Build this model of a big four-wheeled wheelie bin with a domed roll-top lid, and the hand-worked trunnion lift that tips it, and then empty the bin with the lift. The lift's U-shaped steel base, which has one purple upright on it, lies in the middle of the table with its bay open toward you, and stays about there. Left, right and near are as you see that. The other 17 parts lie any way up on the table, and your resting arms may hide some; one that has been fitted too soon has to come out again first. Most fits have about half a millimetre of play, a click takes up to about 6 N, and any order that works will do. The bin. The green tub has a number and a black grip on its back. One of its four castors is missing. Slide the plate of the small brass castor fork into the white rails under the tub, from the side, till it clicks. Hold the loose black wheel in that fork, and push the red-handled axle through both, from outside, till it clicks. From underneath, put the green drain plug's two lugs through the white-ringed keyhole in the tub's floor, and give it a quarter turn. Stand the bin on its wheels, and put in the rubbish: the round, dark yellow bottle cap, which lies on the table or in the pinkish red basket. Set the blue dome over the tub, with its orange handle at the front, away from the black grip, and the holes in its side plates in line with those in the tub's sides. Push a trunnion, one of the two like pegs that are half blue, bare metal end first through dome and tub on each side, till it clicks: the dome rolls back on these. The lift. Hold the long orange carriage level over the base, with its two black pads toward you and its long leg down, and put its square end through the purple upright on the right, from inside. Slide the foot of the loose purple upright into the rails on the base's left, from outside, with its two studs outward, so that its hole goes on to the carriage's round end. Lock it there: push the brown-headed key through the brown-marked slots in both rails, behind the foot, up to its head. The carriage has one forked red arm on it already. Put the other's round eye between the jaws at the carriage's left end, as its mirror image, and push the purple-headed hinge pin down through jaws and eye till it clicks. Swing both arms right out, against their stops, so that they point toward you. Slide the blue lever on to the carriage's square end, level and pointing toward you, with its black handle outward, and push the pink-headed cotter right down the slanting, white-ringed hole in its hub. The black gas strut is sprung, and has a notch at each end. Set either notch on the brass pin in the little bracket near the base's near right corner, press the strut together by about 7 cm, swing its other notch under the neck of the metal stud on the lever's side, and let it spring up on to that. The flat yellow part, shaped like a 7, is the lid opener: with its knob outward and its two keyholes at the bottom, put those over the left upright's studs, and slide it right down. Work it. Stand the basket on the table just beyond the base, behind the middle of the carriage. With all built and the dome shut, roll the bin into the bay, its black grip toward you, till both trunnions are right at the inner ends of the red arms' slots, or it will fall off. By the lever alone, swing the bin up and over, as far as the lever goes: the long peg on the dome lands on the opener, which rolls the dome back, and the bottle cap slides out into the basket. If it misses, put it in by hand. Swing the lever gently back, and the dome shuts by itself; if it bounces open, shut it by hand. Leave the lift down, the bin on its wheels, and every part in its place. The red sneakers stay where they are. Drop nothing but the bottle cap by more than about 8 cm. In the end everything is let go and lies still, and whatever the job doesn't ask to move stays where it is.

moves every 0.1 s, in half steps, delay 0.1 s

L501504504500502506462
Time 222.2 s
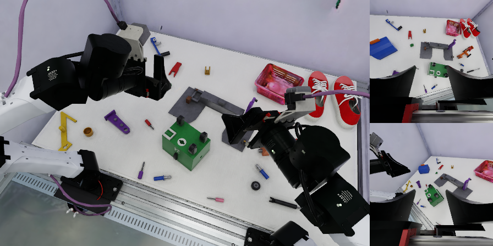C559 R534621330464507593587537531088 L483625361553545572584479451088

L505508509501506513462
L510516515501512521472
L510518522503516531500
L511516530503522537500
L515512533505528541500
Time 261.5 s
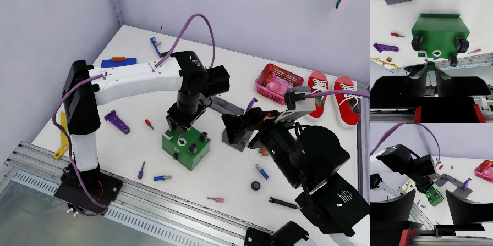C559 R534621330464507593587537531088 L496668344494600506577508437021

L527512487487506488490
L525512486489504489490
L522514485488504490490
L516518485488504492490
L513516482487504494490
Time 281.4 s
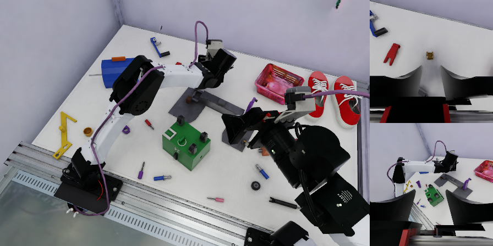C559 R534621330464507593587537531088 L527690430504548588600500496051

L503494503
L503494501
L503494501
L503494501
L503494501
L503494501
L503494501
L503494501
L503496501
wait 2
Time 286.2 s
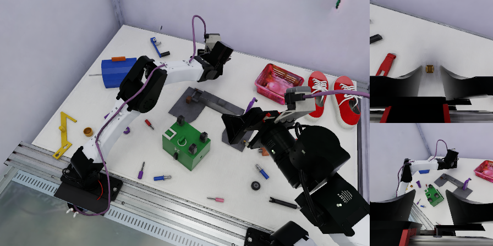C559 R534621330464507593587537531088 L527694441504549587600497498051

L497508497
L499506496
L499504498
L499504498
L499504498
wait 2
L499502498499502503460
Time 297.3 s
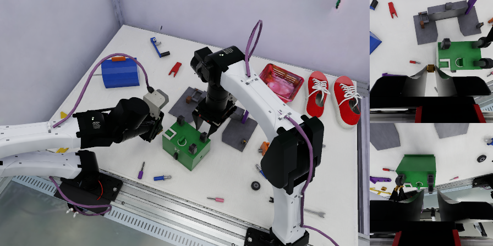C559 R517664342500600500575500434038 L482674356555556562574501433021

R495498491495500504500 L512482510504496488490
R491498488492500507500 L512482510504496488490
R487496488490500508500 L514482510504496488490
R485496484489500511500 L514482508505496490490
R483496483487498511500 L514482508505496490490
R484494480487498511500 L514482508504496488490
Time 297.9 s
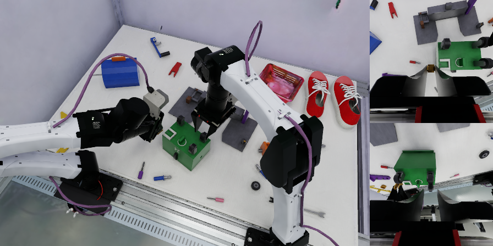C559 R516663340497600496575500434038 L482674356555556562574501433021

R484494480487498511500 L512482510504496488490
R484494480487498511500 L512482510505496490490
R482494481487498511500 L512482510505496490490
R482494481486498514500 L514482508505496490490
R482498481487498511500 L514482510505496490490
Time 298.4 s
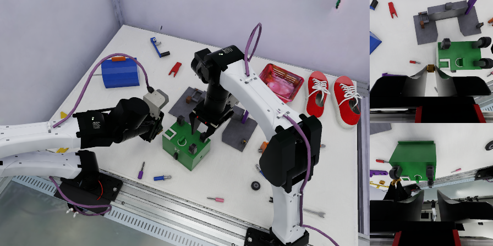C559 R513662337490599488575499434038 L482674356555556562574501433021

R484502480487498511500 L514482510505496490490
R487508483490498508500 L512482510505496490490
R490516485493498505500 L512482510506496487490
R492524486494498502500 L512480510506496487490
R493528488 L512480510506496487490
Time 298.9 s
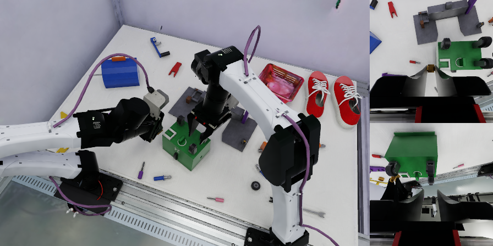C559 R511663335486598484575499433038 L482674356555556562574501433021

R491524493 L514480510506496487490
R490522495 L514480510506496487490
R488518496504498505500 L514482510506496487490
R487516494504498505500 L512480510506496487490
R486516492504498505500 L512480510506496487490
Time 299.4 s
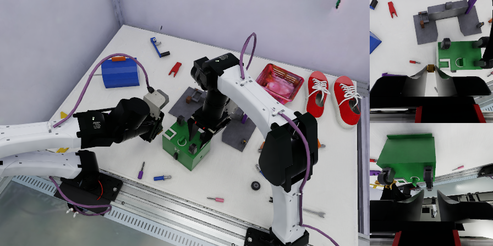C559 R511669335487597481574497433038 L482674356555556562574501433021

R486514492504498505500 L512482510506496487490
R486512490504498505500 L512482510506496487490
R483510489505496507500 L512482510506496487490
R483510489505496507500 L512482508506496487490
R482508487507496506500 L514482508506496487490
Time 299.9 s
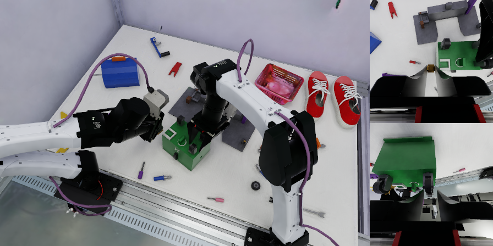C559 R511673335487597480574496433038 L482674356555556562574501433021

R483500489507496506500 L512482508506496487490
R485500489507496506500 L512482510505496490490
R486496490507496506500 L512482510506496487490
R487498488507496506500 L512482510506496487490
R485498489506496504500 L512482508504496488490
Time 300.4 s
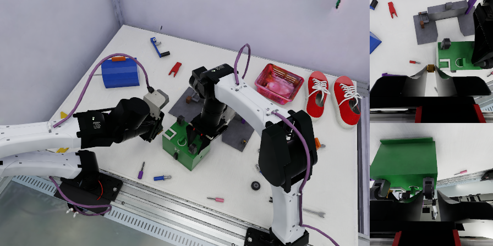C559 R510676334487597480574496433038 L482674356555556562574501433021

R485496489506496504500 L512482510504496488490
R485494489507496506500 L512482508505496490490
R489494487504498505500 L514482508505496490490
R489492489504498505500 L514482508507496489490
R489488489506498504500 L512482510507496489490
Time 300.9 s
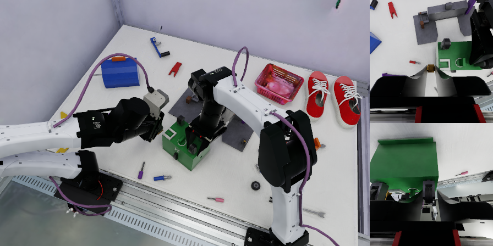C559 R510678334487597480574496433038 L482674356555556562574501433021

R490488491506496504500 L511482511504496488490
R489488489506496504500 L511482511505496490490
R489488489506496504500 L512482510505496490490
R489488489506496504500 L514482508507496489490
R490488491506496504500 L514482508505496490490
R490488491506496504500 L512482508504496488490
R490488491506496504500 L512482510504496488490
R489488489506496504500 L512482510504496488490
R489488489506496504500 L512482508507496489490
R492488490504496505500 L514482508505496490490
R493488494 L514482508505496490490
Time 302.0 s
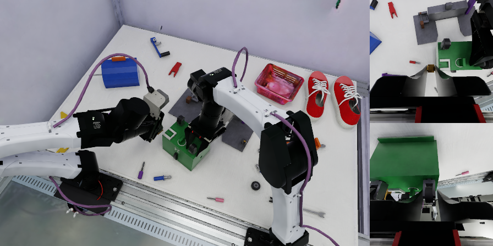C559 R509678333486597481574498433038 L482674356555556562574501433021

R495490493 L512482510506496487490
R495490493 L512482510505496490490
R495490493 L512482510505496490490
R495490493 L512482510506496487490
R495490493 L512482508506496487490
R496490495 L512482508505496490490
R496492495 L512482508505496490490
R497496497 L512482510504496488490
L511482511505496490490
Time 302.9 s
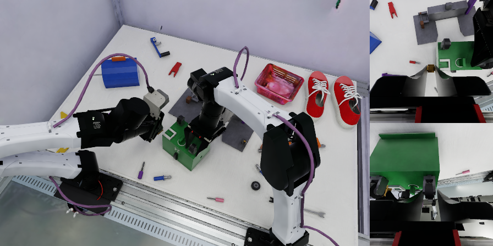C559 R509676333485597482574500433038 L482674356555556562574501433021

L512482510505496490490
L514482508505496490490
L514482508507496489490
L512482508505496490490
R499502498500498500462 L511482511504496488490
R502502499500500500462 L511482511505496490490
R502502499500500500476 L512482508507496489490
R502502499500500500480 L514482508505496490490
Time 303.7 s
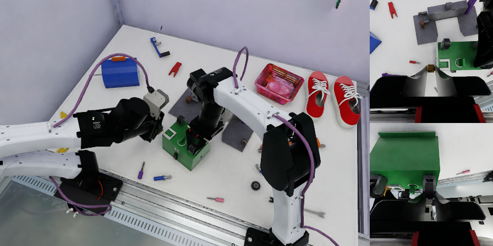C559 R508676333485597482575500434021 L482674356555556562574501433021

R502502499500500500480 L512482508504496488490
R502502499500500500480 L512482510504496488490
L512482510505496490490
L514482508505496490490
L514482508507496489490
L512482508507496489490
L511482511505496490490
L511482511504496488490
L512482510505496490490
L514482508506496487490
L514482508507496489490
L512482508505496490490
L511482511505496490490
L512482510505496490490
L512482510505496490490
L514482508507496489490
L512482508505496490490
L512482510505496490490
L511482511505496490490
L512482510506496487490
L512482508505496490490
L514482508505496490490
L512482508505496490490
L512482510505496490490
L512482510505496490490
L512482510505496490490
L512482508505496490490
L512482508505496490490
L512482508505496490490
L510482509505496490490
L510482509505496490490
L510482509505496490490
L510482509505496490490
L510484509505496490490
L510484509505496490490
L507488506503496492490
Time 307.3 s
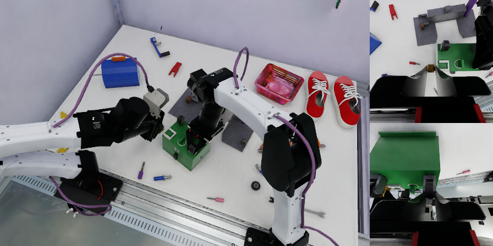C559 R508676332484597483575500434021 L483673356556554563575500433021

L504492505502498495490
L501496504
L500496504
hold
hold
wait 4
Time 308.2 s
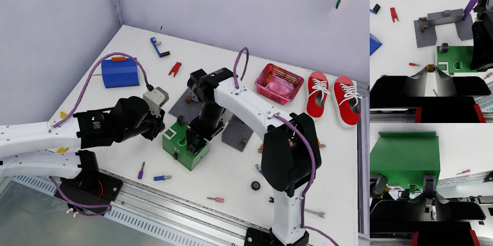C559 R508676332484597483575500434021 L484672357557552563575498434021

hold
hold
L497506499
L497506499
L499504498
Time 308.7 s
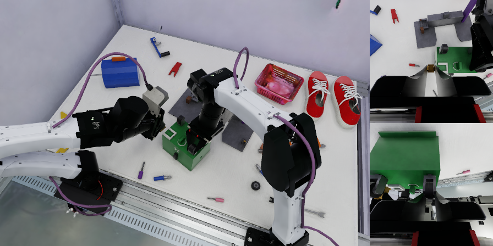C559 R508676332484597483575500434021 L484672357557551564575498434021

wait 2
L502500499
L504500499
L506498500
L508496499
L508496499
L510496498
L510492498
L509492501
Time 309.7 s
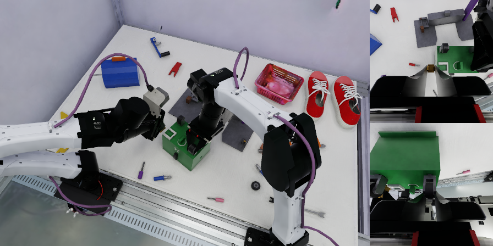C559 R508676332484597483575500434021 L484673357557552564575499434021

L509490501
L509490501
L509490501
L509490501
L508490499
L509490501
L509490501
L508490499
L508490499
L506490500
L508490499
L506490500
L506490500
L506490500
L506490500
L508490499
L506490500
L507490502
L507488502
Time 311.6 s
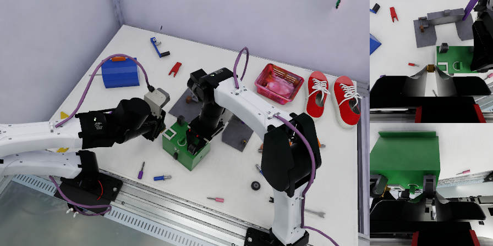C559 R508676332484597483575500434021 L484673357557552564575499434021

L507488502
L507488502
L505488502
L507488502
L505488502
L504490500
L504490500
L504490500
L504490500
L504490500
L503492501
hold
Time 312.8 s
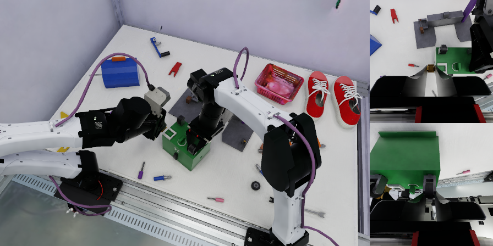C559 R508676332484597483575500434021 L485671357557551564575498434021

hold
L498504501
hold
L498504501
hold
hold
L499502498
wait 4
L501502497
L502502495
L504502494
L504500494
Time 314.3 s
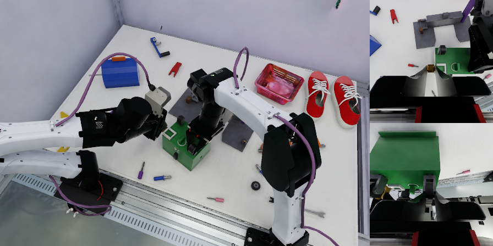C559 R508676332484597483575500434021 L486672356557552564575498434021

L503498497
L504498499
L503500497
L503500497
L505500496
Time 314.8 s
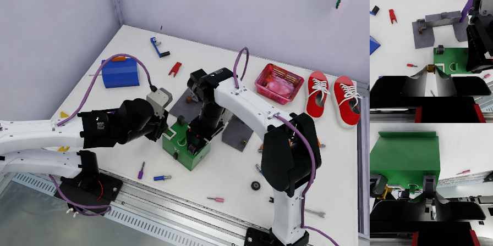C559 R508676332484597483575500434021 L487672355557552564575498434021

L505498496
L505498496
L507498495
L507498495
L507498495
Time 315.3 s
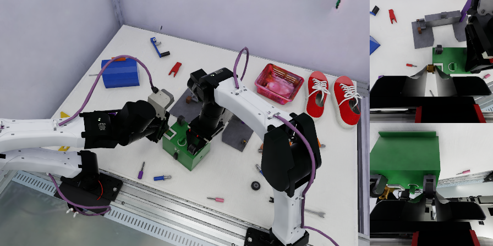C559 R508676332484597483575500434021 L487672355556552565576499435021

L508498493
L508498493
L508498493
L508498493496502495490
L508498493496502495490
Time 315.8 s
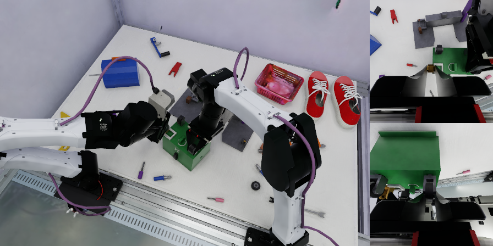C559 R508676332484597483575500434021 L487672355555552566576501435021

L508498493496504495490
L508498493497504497490
L508498493497504497490
L508498493497504497490
L508498493497504497490
L508498493497504497490
L508498493497504497490
L508498493497504497490
L508498493497504497490
L507498495
L507498495
L507498495
L507498495
L507498495
L507498495
L507498495
L505498496
L505498496
L505498496
L506498498
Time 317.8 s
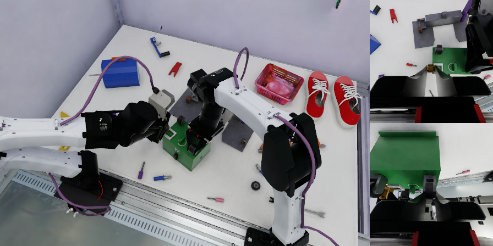C559 R508676332484597482575500434021 L487672355555552565576500435021

L506498498
L514494491497504493490
L520492486496506491490
L522490485496508489490
L524490484496506489490
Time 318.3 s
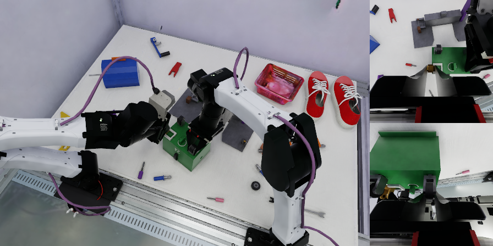C559 R509676332484597482575500434021 L488672354556552564576500435021

R497500503 L526490484496506489490
R497500503 L529490480496506489490
R497500503 L531490480494506489490
R497500503 L532490477493506488490
R498500505 L534490476493506488490
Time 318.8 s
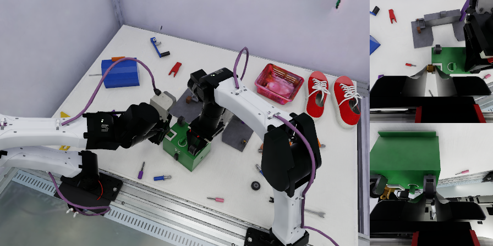C559 R509676332485597482576499435021 L488672353555552565576502435021

R496500506 L535490474492506486490
R496500506 L537490473491506486490
R494500507 L533490475490508485490
R493500509 L532490477490508485490
R491500510 L529490480490508485490
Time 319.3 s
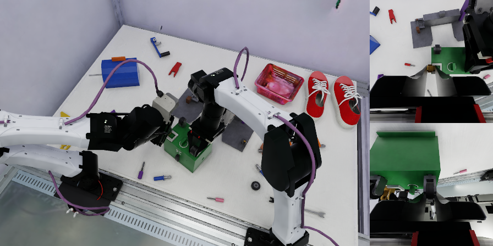C559 R510676331486597480576497435022 L489672352554552566576502435021

R491500510 L529490480492508486490
R491500510 L529490480492508486490
R491500510 L529490480492508486490
R491500510 L529490480492508486490
R491500510 L529490480492508486490
R491500510 L527490481491512482490
R491500510 L526490479489514476490
R491500510 L539484468487518473490
R491500510 L552478457483522468490
R491500510 L564472448482526464490
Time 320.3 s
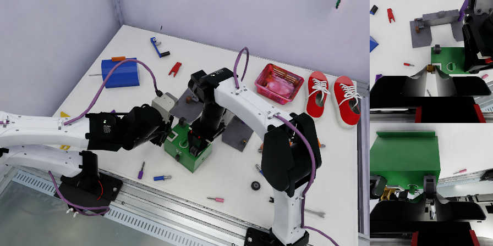C559 R510676331486597480576497435022 L490672352555552565576500435021

R491500510 L575464439481528460490
R491500510 L584458429479532457490
R492500514505502502490 L590450427478532453490
R491502516507502502490 L583450436476528454490
R486502520510502503490 L578450440476528454490
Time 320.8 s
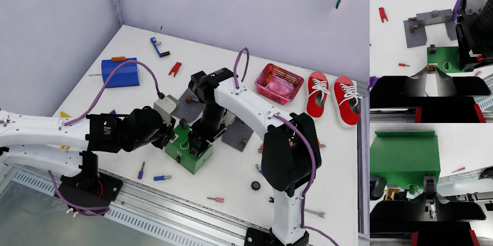C559 R511676329488597477576494435022 L493672349560552561573495432021

R484502525510502505490 L575450444479530455490
R484502525511502507490 L573450444479532457490
R484502525513502506490 L575450444482532458490
R484502525513502506490 L575450444484532459490
R484502525513502506490 L577452443485528461490
R484504525511502507490 L577452443486526463490
R484504525513502506490 L577452445483524461490
R483504528513502506490 L576452446481520460490
R483504528513502506490 L573452449478520459490
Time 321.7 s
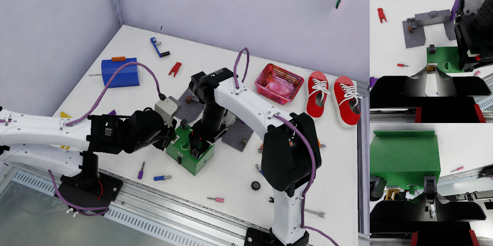C559 R511676328488596476575493435022 L494672348560552561573495432021

R483504528513502506490 L569452450477520457490
R483504528513502506490 L566450454477524457490
R483504528513502506490 L563450452477526457490
R483504528513502506490 L565450452480526458490
R483504528513502506490 L565452452483526461490
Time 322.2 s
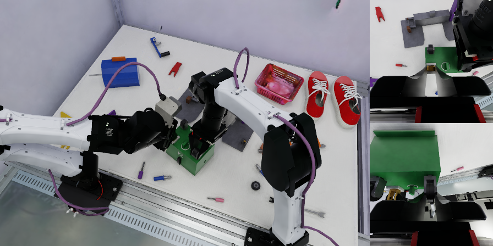C559 R511676328488596476575493435022 L494672347561552560573494432021

R483504528513502506490 L566450454483526461490
R483504528513502506490 L566452454483526461490
R483504528513502506490 L552462467488518468490
R483504528513502506490 L539470479493512475490
R483504528513502506490 L536474482493512477490
R483502528513502506490 L526480490495508481490
R483504528513502506490 L519484495499504485490
R483504528513502506490 L513488499499502487490
R483504528513502506490 L508490503501500491490
R483504528513502506490 L505492507502498493490
R483502528513502506490 L500494511502498495490
R483504528513502506490 L496496512505496496490
R483504528513502506490 L491500516506494500490
R483504528513502506490 L489502517506494500490
R485504527513500506490 L489500517506494500490
R486502525513500506490 L490500514506494500490
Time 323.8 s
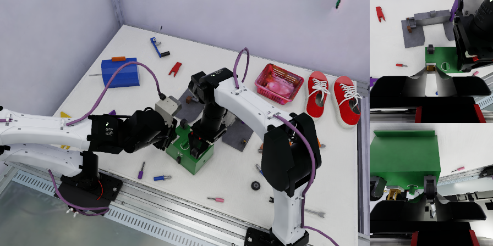C559 R510676329487597477575494434022 L494672348560552561573494432021

R486502525510500505490 L490500514506494500490
R487502522510500505490 L492500514506496500490
R489502521510500505490 L493500511504496500490
R489502521510500505490 L493500511
R489502521510500505490 L493500511504496499490
R487502522510500505490 L492500512504496499490
R487502522510500505490 L492500512506496500490
R489502521510500505490 L493500511506496500490
R489502521510500505490 L493500511504496499490
R490500519510500503490 L493500511
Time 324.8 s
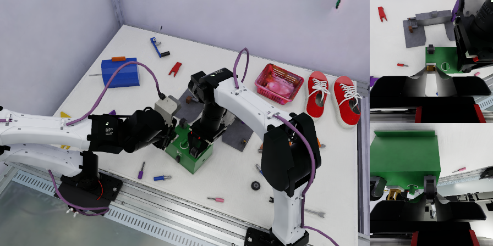C559 R510676330487597478575495434022 L493672348559552562574495433021

R490500519510500503490 L495500508
R490500519510500503490 L495500508
R490500519510500503490 L495500508
R490500519508500503490 L495500508
R490500519508500503490 L495500508
R489500517508500503490 L495500508
R489500517508500503490 L497500508
R491500516508500503490 L498500505
R492498514508500503490 L500500504
R492498514508500503490 L500500504
R494498513505500502490 L500500504
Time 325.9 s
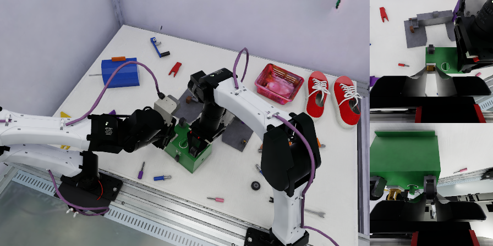C559 R509676330486597479575497434022 L492672349559552562574496433021

R493498511505500502490
R493498511505500502490
R493498511505500502514 L499500503503498497514
R493498511505500502514 L501500502502500499510
R493498511505500502513 L501500502502500499509
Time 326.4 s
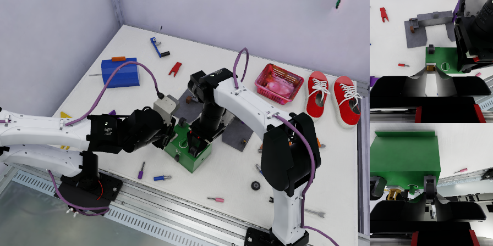C559 R508677332485597481574499433033 L494670349561549562574493433031

R501494502 L492510501500498506500
R502494499 L487516501502498510500
R502494499 L487516501502498510500
R502492499 L487516501502498510500
R502494499 L487516501502498510500
R502492499 L487516501502498510500
R502492499 L487516501501498508500
R502492499 L487516501501498508500
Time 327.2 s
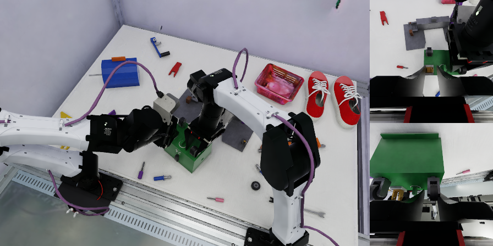C559 R508677332485597481574499433035 L494670349561548563574493433031

R502494499 L488516502499500509500
R502492499 L487516501499500509500
R502494499 L489516500499500509500
R501494497 L489516500499500509500
R502494499 L489516500499500509500
R502492499 L489516500499500509500
R502492499 L487516501499500509500
R502494499 L488514502499500509500
R502492499 L489514500499500509500
R502492499 L489514500499500509500
R502494499 L489516500499500509500
R501494497 L490514502499500509500
R502494499 L490514502499500509500
R502492499 L489514500499500509500
R502494499 L489514500499500509500
R502492499 L489514500499500509500
R502494499 L489514500499500509500
R502494499 L489514500499500509500
R501494497 L490514502498500507500
R501494497 L494510500
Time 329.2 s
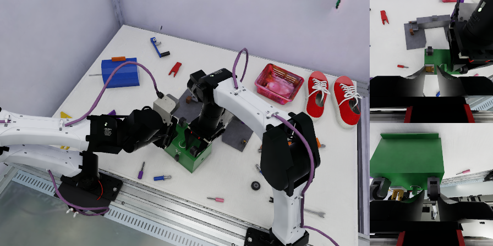C559 R508677332485597481574499433035 L493671349560550563574494433031

R502494499 L496506501
R502494499 L498504501
R502492499 L498504501
R501494497
R504476500 L489496489
R510458503 L480488480
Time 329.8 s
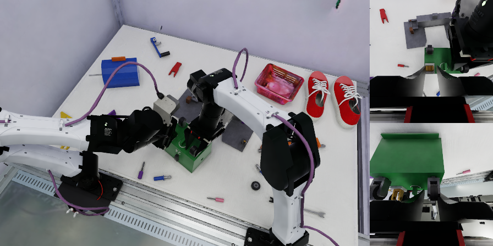C559 R508677332484597482574499433035 L493671349560551562574495433031

R517432506502492499512 L460470473499498503500
R526412505503486501512 L447452467499496503500
R530428495503476501509 L445444502496490506500
R538456481501468497500 L448438543496484512500
R542486469496462495500 L449448573496480517500
